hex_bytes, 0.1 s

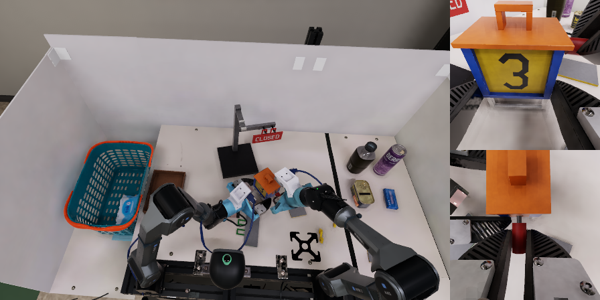R 208 860 390, -25 89 38, 83 0 55, 16. L 142 908 437, 78 32 54, 57 0 -82, 80. Camera 952, 1 82 57, 100 -1 0

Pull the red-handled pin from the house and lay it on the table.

7D18007ED800800800FFF800800800800800800984
